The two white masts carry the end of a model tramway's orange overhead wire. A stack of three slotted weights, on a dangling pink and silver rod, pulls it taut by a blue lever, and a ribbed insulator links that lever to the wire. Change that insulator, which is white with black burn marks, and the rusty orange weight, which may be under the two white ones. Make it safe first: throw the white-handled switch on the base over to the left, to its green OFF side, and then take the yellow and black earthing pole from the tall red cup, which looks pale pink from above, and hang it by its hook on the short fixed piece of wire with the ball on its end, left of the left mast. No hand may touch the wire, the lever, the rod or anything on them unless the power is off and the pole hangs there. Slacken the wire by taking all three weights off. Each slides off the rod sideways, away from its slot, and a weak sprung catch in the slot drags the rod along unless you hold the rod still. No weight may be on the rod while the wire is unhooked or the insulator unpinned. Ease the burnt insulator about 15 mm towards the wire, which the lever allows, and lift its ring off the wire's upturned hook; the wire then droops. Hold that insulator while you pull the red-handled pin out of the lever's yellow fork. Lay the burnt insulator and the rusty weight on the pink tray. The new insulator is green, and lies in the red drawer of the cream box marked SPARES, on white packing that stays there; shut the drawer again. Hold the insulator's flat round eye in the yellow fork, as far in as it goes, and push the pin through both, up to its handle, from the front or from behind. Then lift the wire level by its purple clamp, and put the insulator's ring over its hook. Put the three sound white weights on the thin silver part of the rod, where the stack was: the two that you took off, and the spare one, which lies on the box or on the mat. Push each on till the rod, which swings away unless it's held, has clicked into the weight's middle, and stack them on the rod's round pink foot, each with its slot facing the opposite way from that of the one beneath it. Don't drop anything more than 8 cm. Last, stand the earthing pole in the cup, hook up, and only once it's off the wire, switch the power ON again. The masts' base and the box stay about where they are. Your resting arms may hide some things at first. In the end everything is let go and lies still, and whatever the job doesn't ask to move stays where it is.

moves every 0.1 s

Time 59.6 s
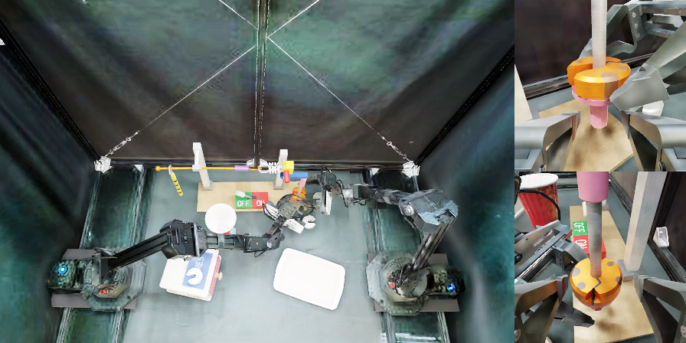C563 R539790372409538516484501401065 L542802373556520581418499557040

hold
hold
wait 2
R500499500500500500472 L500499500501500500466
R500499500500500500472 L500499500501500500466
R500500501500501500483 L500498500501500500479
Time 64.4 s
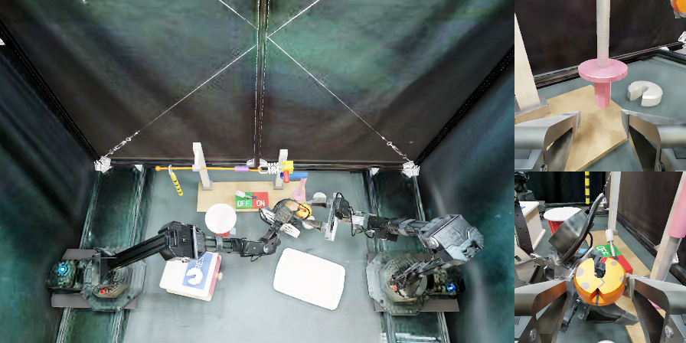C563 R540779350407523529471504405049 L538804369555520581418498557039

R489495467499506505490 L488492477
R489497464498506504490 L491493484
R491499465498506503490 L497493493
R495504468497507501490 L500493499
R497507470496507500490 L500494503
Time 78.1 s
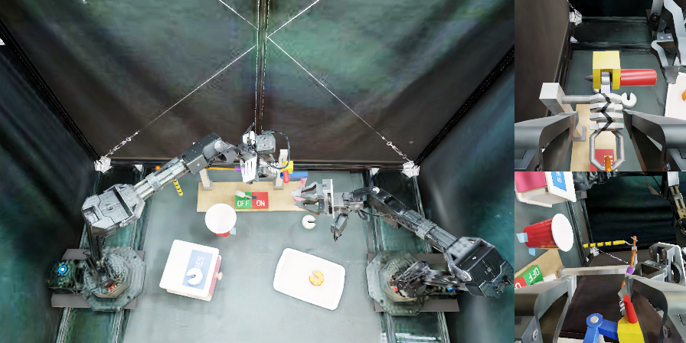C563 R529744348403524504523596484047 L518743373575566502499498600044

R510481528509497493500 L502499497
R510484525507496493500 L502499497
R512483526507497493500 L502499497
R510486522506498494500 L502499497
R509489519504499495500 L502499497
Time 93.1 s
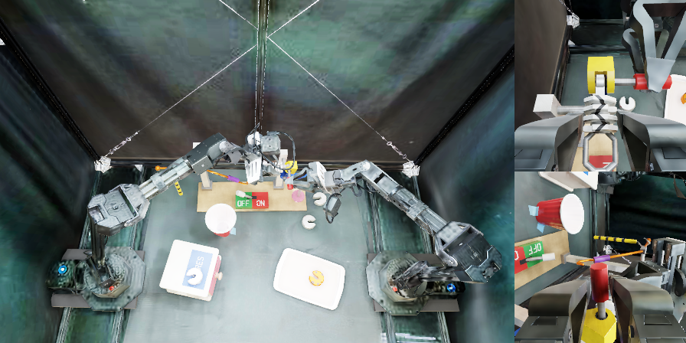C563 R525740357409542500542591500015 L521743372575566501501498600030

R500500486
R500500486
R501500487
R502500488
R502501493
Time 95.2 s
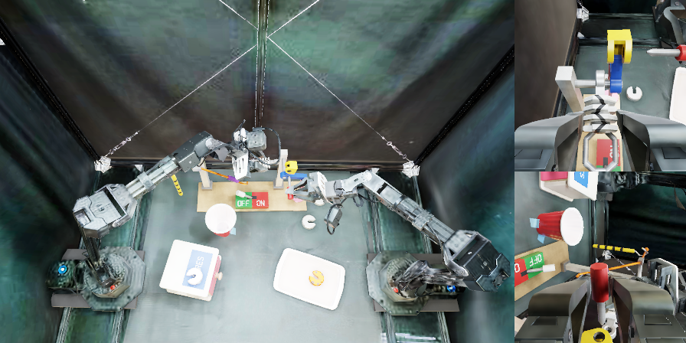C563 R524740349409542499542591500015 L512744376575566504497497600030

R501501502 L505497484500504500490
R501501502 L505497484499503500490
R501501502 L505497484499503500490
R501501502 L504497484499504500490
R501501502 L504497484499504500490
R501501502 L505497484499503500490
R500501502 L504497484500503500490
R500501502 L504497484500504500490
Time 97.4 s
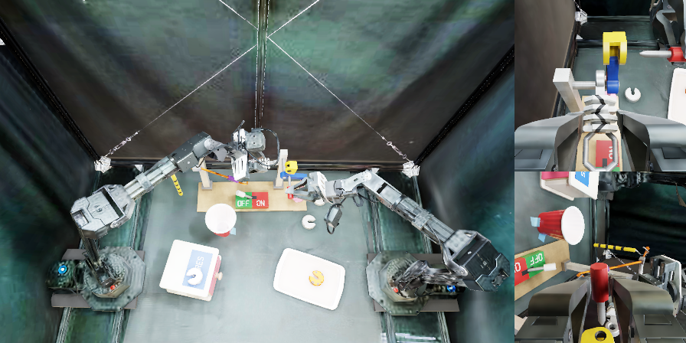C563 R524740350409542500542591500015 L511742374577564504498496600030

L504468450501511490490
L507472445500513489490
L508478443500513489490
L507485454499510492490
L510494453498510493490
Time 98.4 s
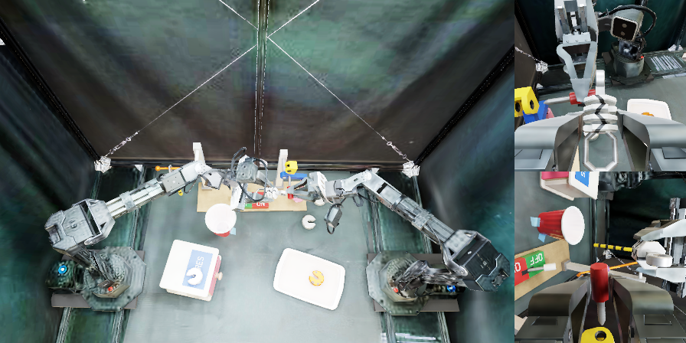C563 R524740350409542500542591500015 L517734346590542486518494598030

L519523455494507496490
L517520458495507498490
L517528461494505500490
L518534464494504501490
L520540463494503501490
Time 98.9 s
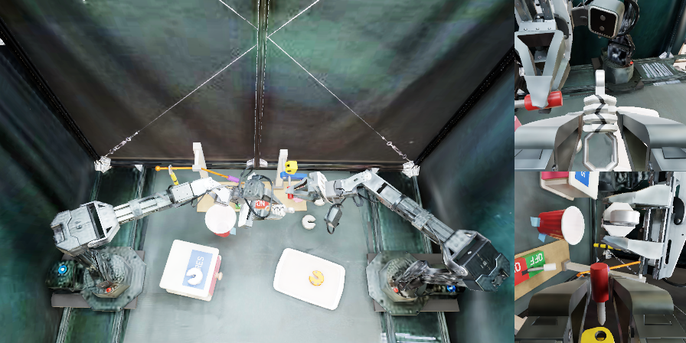C563 R524740350409542500542591500015 L523742336591537482520498598030

L516532466495504501490
L515533467495502502490
L516537468495501503490
L517542467496500504490
L514534468496502503490
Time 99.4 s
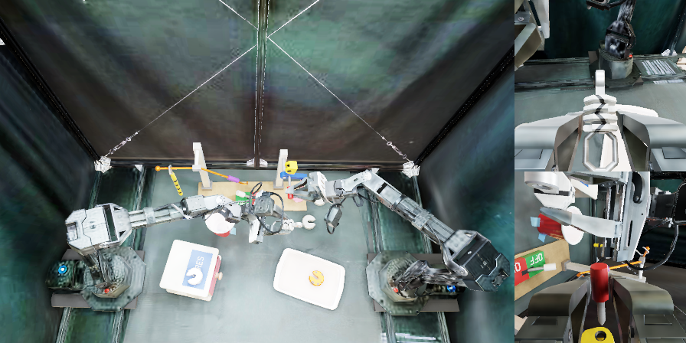C563 R524740350409542500542591500015 L529755329591538484516503599030

L513535468497501504490
L513538471497499505490
L514544469498498506490
L511536469498500505490
L509536470498499505490
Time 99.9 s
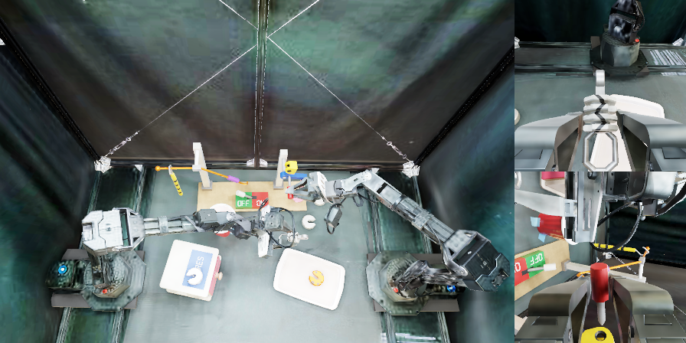C563 R524740350409542500542591500015 L535768324590542490508505600030

L509540471499498507490
L510545470499496508490
L508535470500499506490
L508532469500498507490
L509535471501495508490
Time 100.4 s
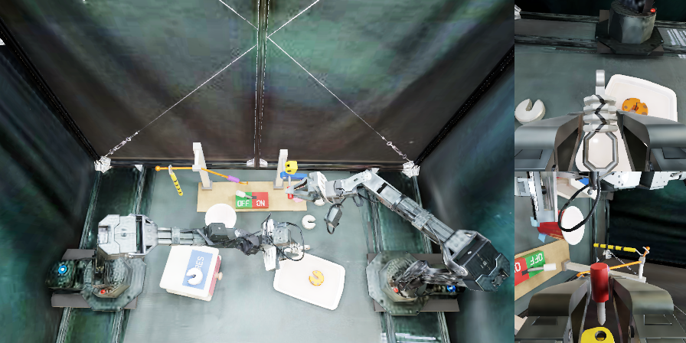C563 R524740350409542500542591500015 L537784320585552501497504600030

L510537470502494509490
L509538462502493512490
L508536459502491514490
L505526464499494511490
L503519460497494510490
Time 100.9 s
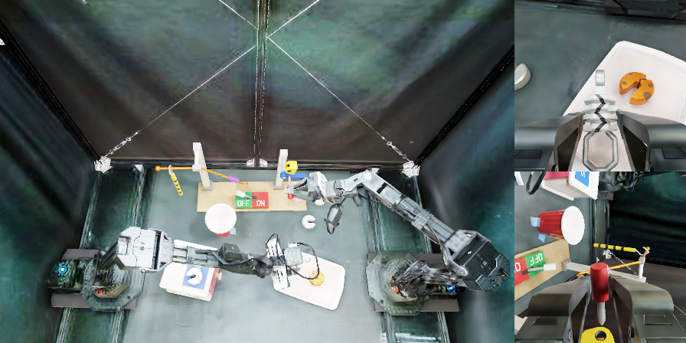C563 R524740350409542500542591500015 L538798312573566516480498598030

L504513462497494509490
L504509467499497507490
L504510472499500504490
L504512479499501502490
L504513485
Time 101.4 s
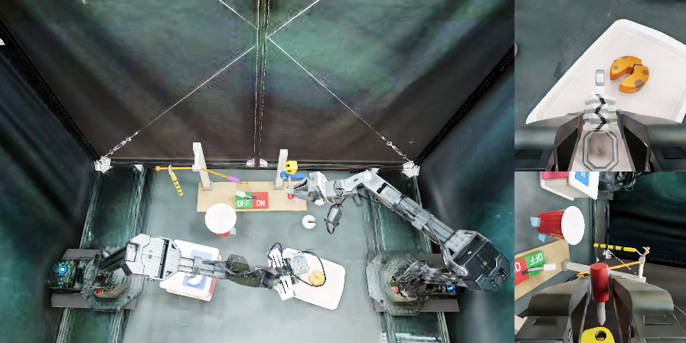C563 R524740350409542500542591500015 L538804307564574521471497596030

L504511487499503499490
L505509488499504498490
L505505487499505498490
L504506489500504499490
L503507490500504499490
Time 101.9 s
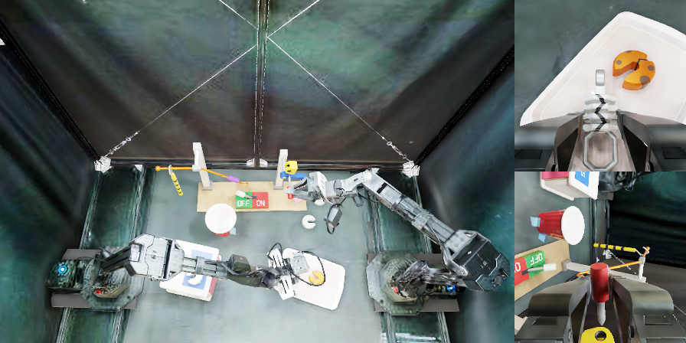C563 R524740350409542500542591500015 L538807308563574521471497596030

L503508490500504499490
L503508490499504498490
L503506490499504498490
L502504487499504499490
L501503486500504500490
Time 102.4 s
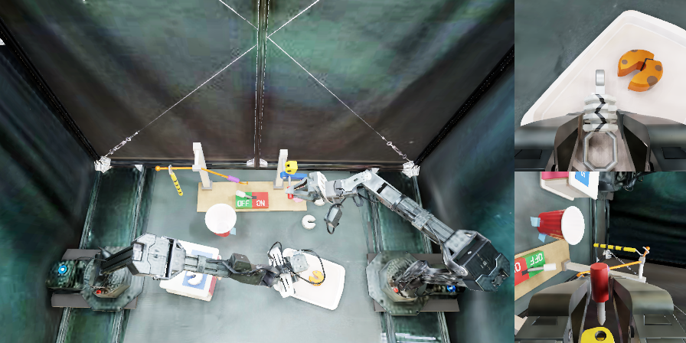C563 R524740350409542500542591500015 L539809310564574521471498596030

L501502485500504499490
L502502485500505499490
L502502484500505499490
L501503484500505500490
L502502484499504499490
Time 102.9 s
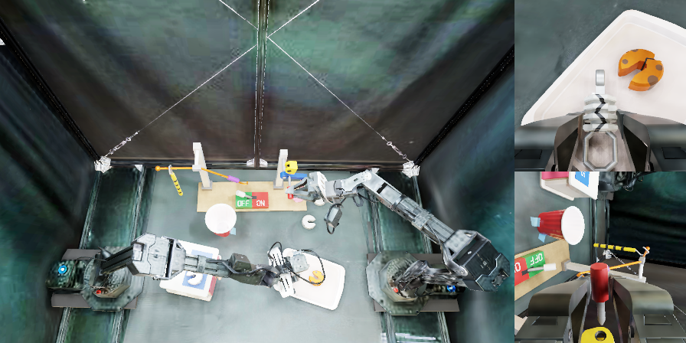C563 R524740350409542500542591500015 L539809310564574521471498596030

L502503484499504499490
L502502485500504499490
L502502485500505499490
L501503484500505500490
L502502484499504500490
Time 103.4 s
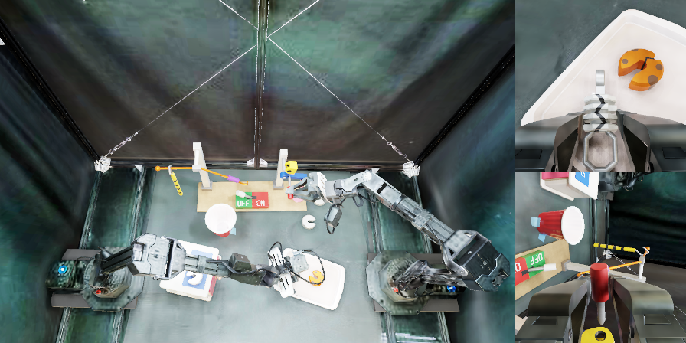C563 R524740350409542500542591500015 L538809310564574521471498596030

L501503484499504499490
L502501485500504499490
L503501485500505499490
L502502484500505499490
L502501485500504499490
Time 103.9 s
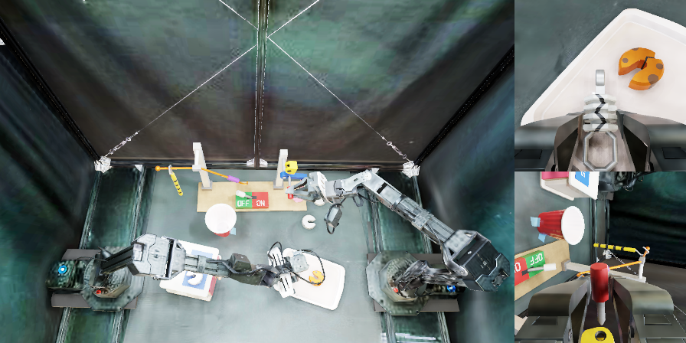C563 R524740350409542500542591500015 L538809310564574521471497596030

L502502484500504499490
L503501484499504499490
L503501484499505499490
L502501484499505499490
L502501485500504499490
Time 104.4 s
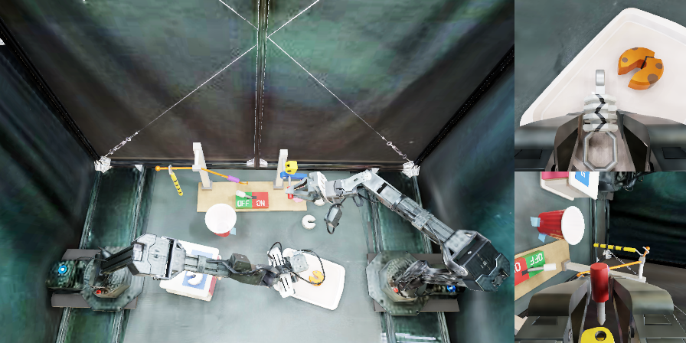C563 R524740350409542500542591500015 L538809309564574521471498596030

L503500485500504499490
L503501485500504499490
L502501484500505499490
L503501484500505499490
L503501484499505499517
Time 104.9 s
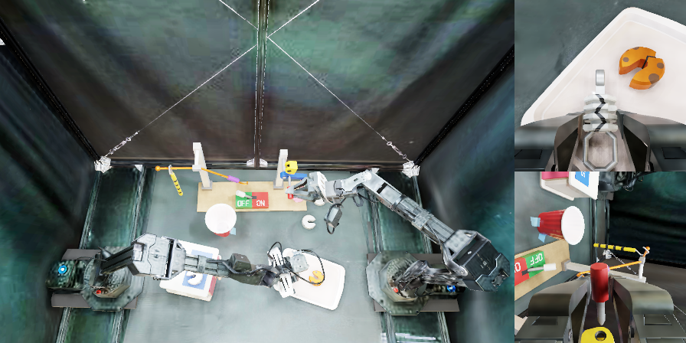C563 R524740350409542500542591500015 L538809310564574521471497596031

L502501484499504499517
L503500485499504498513
L503500485500504498500
L503500485500504499500
L502501485500505499500
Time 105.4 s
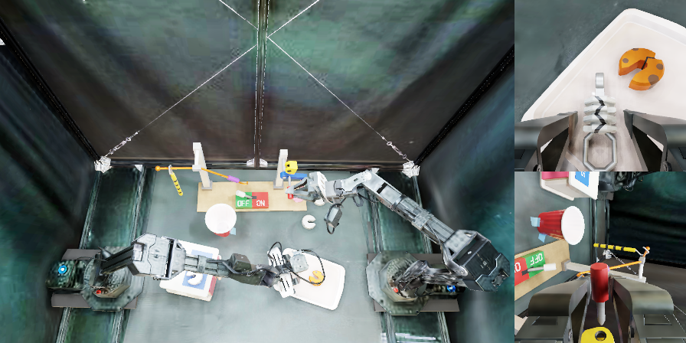C563 R524740350409542500542591500015 L538809310564574521471498596045

L502502484500505499500
L502501485500504499500
L502501485499504499500
L497491483499504499500
L493480482500504499500
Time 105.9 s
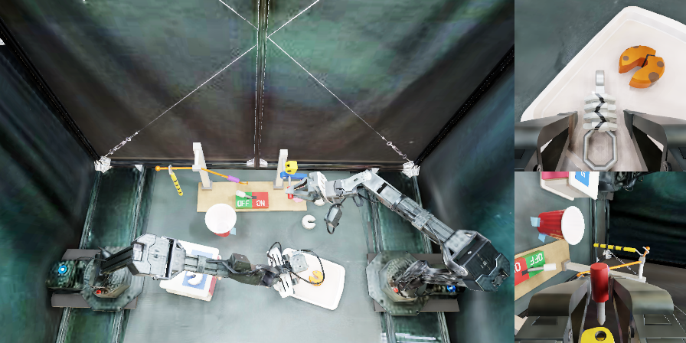C563 R524740350409542500542591500015 L537809310563575521471497596045

L488469481500504500500
L487462479500505499500
L479472477501506506500
L472482476503506512500
L467492475503507518500
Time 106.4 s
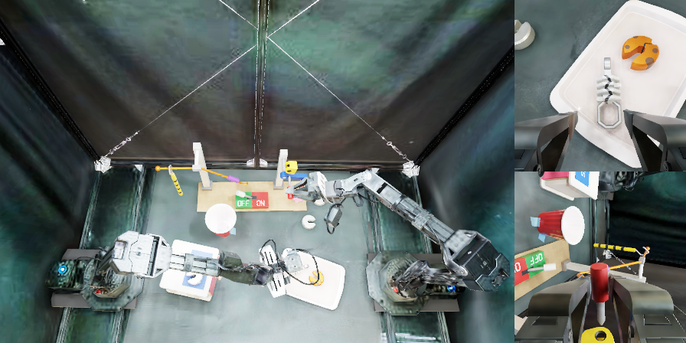C563 R524740350409542500542591500015 L527801309553581523473490596045

L466495475501508519500
L468496476499509520500
L471495477498509519500
L474494478498510518500
L475494479497510518500
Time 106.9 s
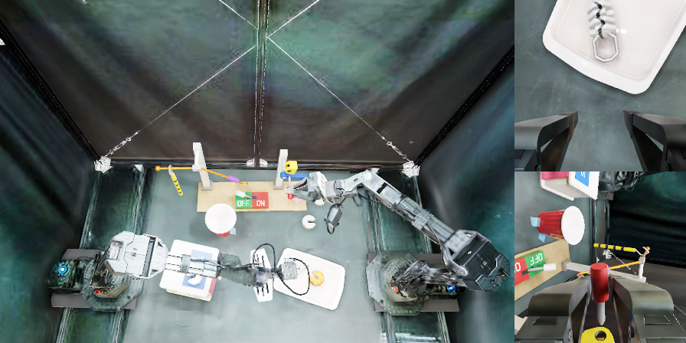C563 R524740350409542500542591500015 L511802305524595519488484598045

L476494480496511518500
L477496481496511518500
L476499484496511518500
L475502486496510519500
L474502489496510520500
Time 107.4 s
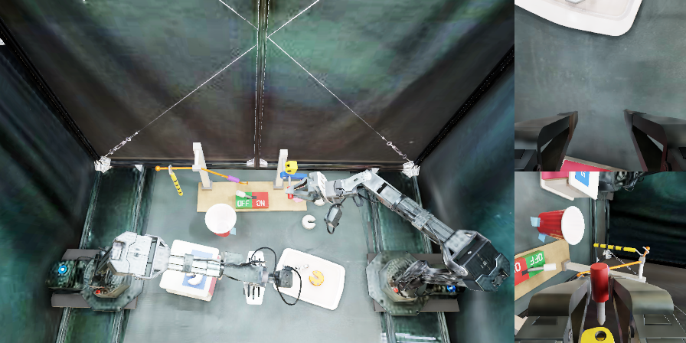C563 R524740350409542500542591500015 L498801301495599511506489599045

L475500491496510520500
L474499492496509520500
L473499493496509520500
L474499495497508517500
L476499496498507514500
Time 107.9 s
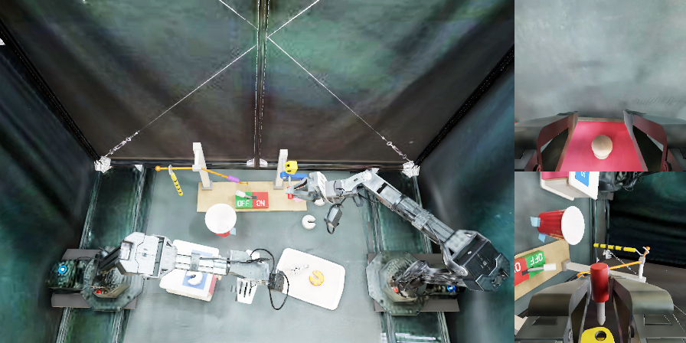C563 R524740350409542500542591500015 L485799301467594508518498598045

L485501496499505508500
L486504497500504504500
L485507498500503502500
L486505498500503501500
L492501497500503499500
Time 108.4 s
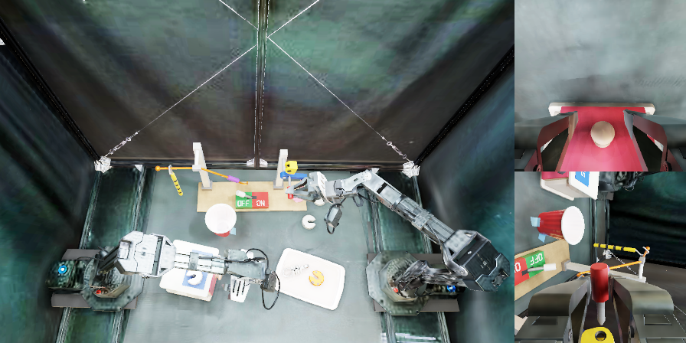C563 R524740350409542500542591500015 L479800303459591508520500598045

L494500497500503498500
L495500497500503497500
L494501497500503497500
L494501497500503498500
L494501497500503498500
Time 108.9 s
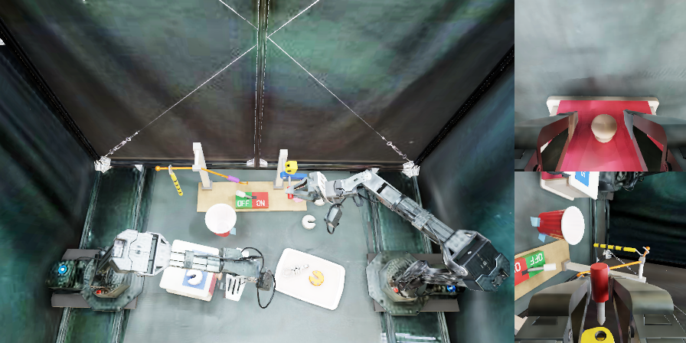C563 R524740350409542500542591500015 L475801304459591508520501598045

L495500497500503498500
L498500496500503498500
L500500495500503498500
L501500495500503497500
L501500495500503497500
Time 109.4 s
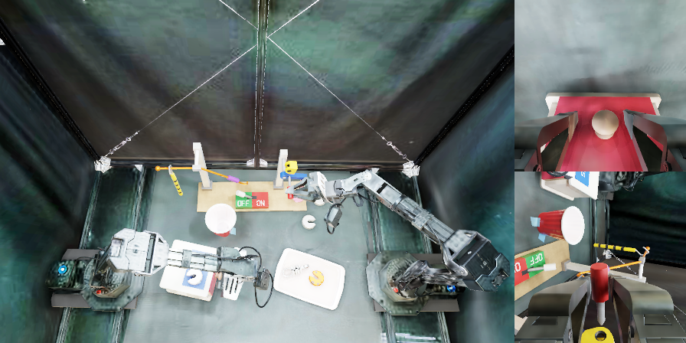C563 R524740350409542500542591500015 L474801304459591507520501598045

L502500495501503498500
L502501495501503498500
L502501494500503498500
L502501494500503498500
L502501494500503498500
L502501494500503498500
L502501494500503498500
L502501494500503498500
L502501494500503498500
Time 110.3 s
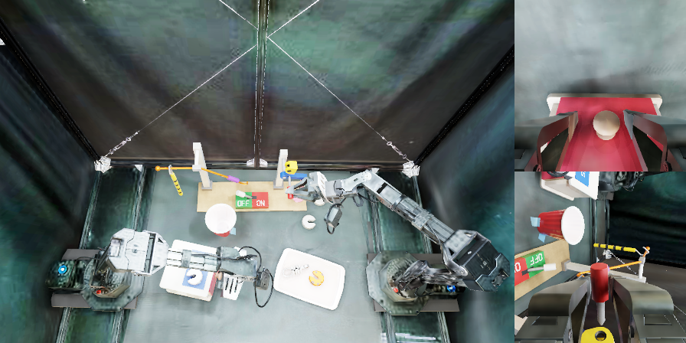C563 R524740350409542500542591500015 L474801304460591508520500598045

L501500495
L501499495
L500500496
hold
hold
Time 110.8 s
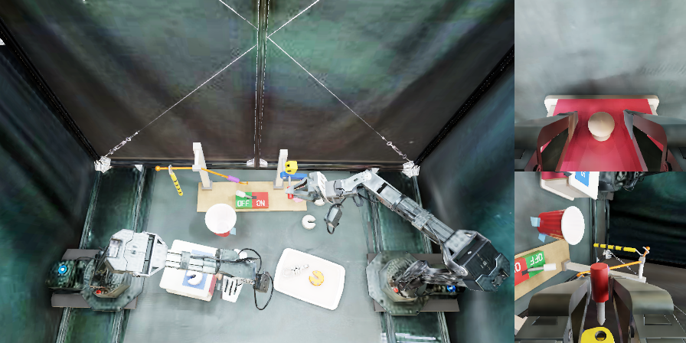C563 R524740350409542500542591500015 L474801303461592509522500598045

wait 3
L499499499
L498499497500501501500
L499499498
hold
L500500499500500500464
L500500500500500500464
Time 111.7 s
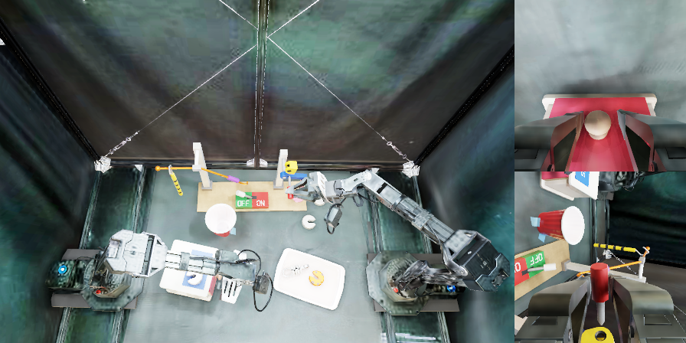C563 R524740350409542500542591500015 L474800302461592509523500597028

L500500500500500500477
L499500499499500500488
L499500499499500500488
L500500500500500500488
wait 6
L511500497
L522500495
L531501493
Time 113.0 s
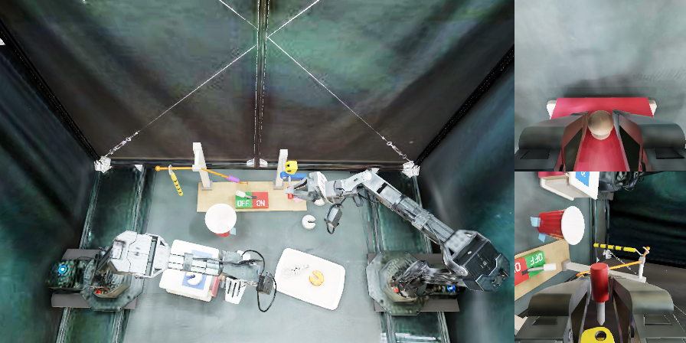C563 R524740350409542500542591500015 L478800302461592509523500597023

L533501492
L533501492
L530500493
L524501494
L520500496
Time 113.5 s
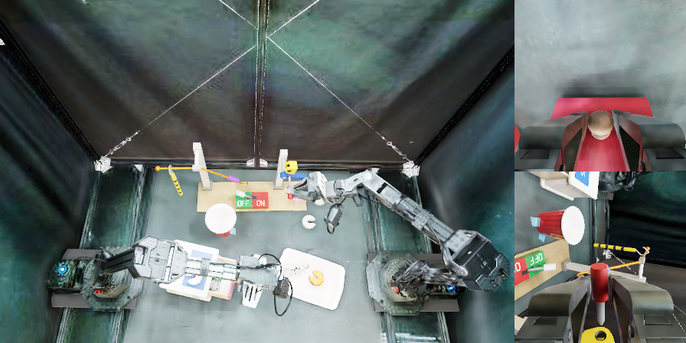C563 R524740350409542500542591500015 L490800299461592509523500597023

L517500496
L515500496
L513500497
L510500498
L509500498
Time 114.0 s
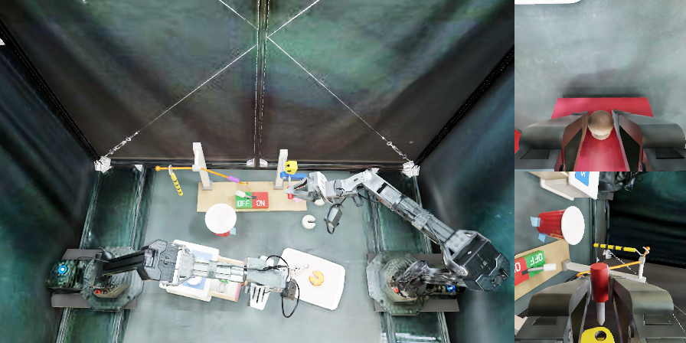C563 R524740350409542500542591500015 L495800298461592509523500597023

L509500498
L509500498
L509500498
L506500499
L503501499
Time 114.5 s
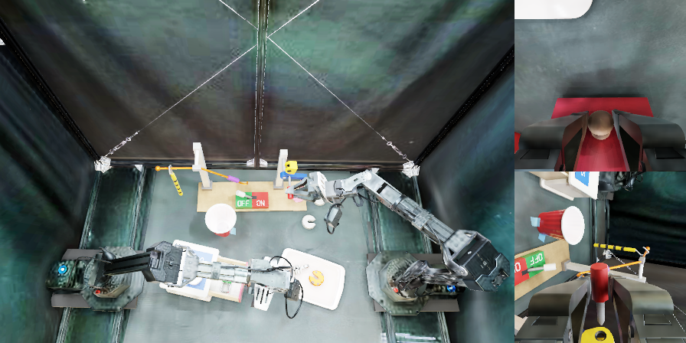C563 R524740350409542500542591500015 L497800297461591509523500597023

L503501499
L503500499
L503500499
L502500499
L503500499
L503500499
L502500499
L503500499
L502500499
L502500499
L502500499
L502500499
L502500499
L502500500
L502500500
L502500499
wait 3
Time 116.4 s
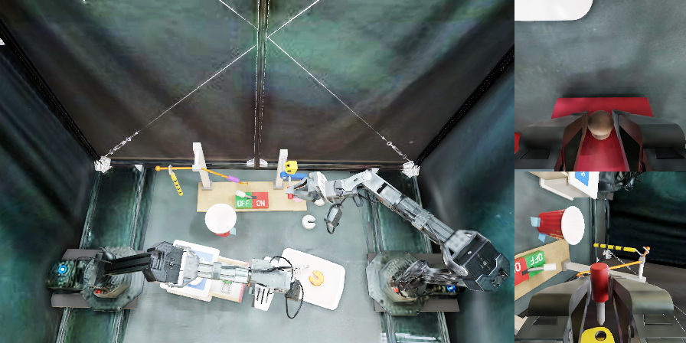C563 R524740350409542500542591500015 L497800297461591509523500597023

L501500499500500500518
L501500500500500500518
L500500500500500500513
L499502501
L498501501
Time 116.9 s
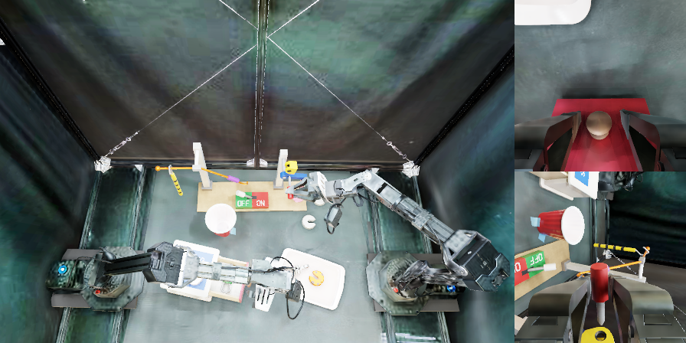C563 R524740350409542500542591500015 L498800297462592509523500597039

L498502501
L498502502
L498502502
L498502502
L500490501
L502479501
L503472499501497499500
L504472498502495498500
L505476495505490494500
